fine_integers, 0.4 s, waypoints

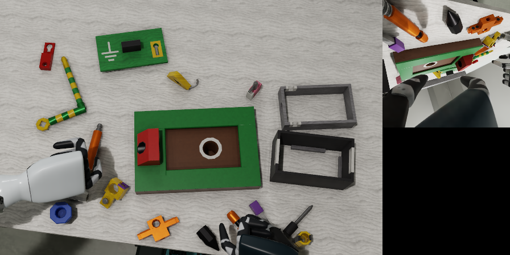R 344 -57 117, 62 57 -54, -46 82 34, 47, tips -5 58 202, 1 119 199, -12 80 138, -35 88 135, -57 99 133. L 427 230 89, 64 -7 -76, 6 -99 15, 39, tips -16 77 182, -7 168 173, 5 111 123, 28 117 119, 51 127 115. Camera 196 -3 1006, 33 5 -94, 14 -99 0
34369,-5725,11654,-3641,21834,6624,4690,-510,5811,20166,82,11899,19865,-1205,8008,13849,-3493,8837,13462,-5730,9932,13338,42671,23047,8910,28377,1685,10275,3874,-1643,7659,18199,-718,16814,17311,488,11109,12334,2800,11729,11882,5127,12724,11506

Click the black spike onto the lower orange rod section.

32398,-4162,9098,-6978,20393,5257,4310,-509,5798,20167,82,11906,19867,-1205,8008,13849,-3493,8837,13462,-5730,9932,13338,44130,23047,6292,29041,-1039,11548,3661,-1644,7654,18196,-718,16818,17311,488,11109,12334,2801,11729,11882,5127,12724,11506
